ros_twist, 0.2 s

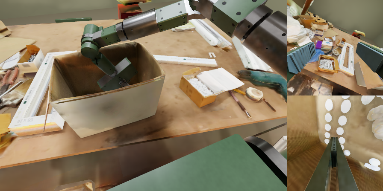R 590 -133 19, 15 -45 -88, -14 87 -47, 0. L 419 472 391, 93 -1 -36, 11 -94 31, 86. Base. Head -21 49. Camera 135 -21 493, 61 -25 -75, -36 -93 1

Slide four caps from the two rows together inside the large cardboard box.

right_twist: {linear: {x: -0.009, y: 0.044, z: 0.001}, angular: {x: 0.14, y: 0.05, z: 0.03}}
right_gripper: {position: 0.000}
left_twist: {linear: {x: 0.000, y: 0.000, z: 0.000}, angular: {x: 0.00, y: 0.00, z: 0.00}}
left_gripper: {position: 0.086}
cmd_vel: {linear: {x: 0.000, y: 0.000}, angular: {z: 0.00}}
head: {pan: 0.00, tilt: 0.00}
